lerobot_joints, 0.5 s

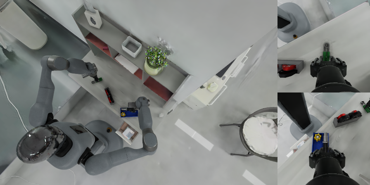R joints 11 58 -81 77 16 7 -61, 425 -102 42, -24 29 -93, 75 66 1, 22. L joints -38 -60 139 -85 55 -26 -4, 459 328 14, 0 -1 -100, 45 89 -1, 32. Camera 288 -314 1611, 20 15 -97, 62 -79 0
{"right_j1.pos": 11.2, "right_j2.pos": 58.0, "right_j3.pos": -81.3, "right_j4.pos": 77.2, "right_j5.pos": 16.2, "right_j6.pos": 6.5, "right_j7.pos": -60.5, "right_grip.pos": 22, "left_j1.pos": -37.9, "left_j2.pos": -59.9, "left_j3.pos": 139.5, "left_j4.pos": -84.8, "left_j5.pos": 54.8, "left_j6.pos": -25.5, "left_j7.pos": -4.0, "left_grip.pos": 31}

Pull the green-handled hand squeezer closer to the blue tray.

{"right_j1.pos": 11.3, "right_j2.pos": 58.7, "right_j3.pos": -81.3, "right_j4.pos": 76.1, "right_j5.pos": 16.4, "right_j6.pos": 6.4, "right_j7.pos": -61.6, "right_grip.pos": 36, "left_j1.pos": -47.0, "left_j2.pos": -61.1, "left_j3.pos": 138.2, "left_j4.pos": -91.0, "left_j5.pos": 42.6, "left_j6.pos": -31.0, "left_j7.pos": 3.2, "left_grip.pos": 0}
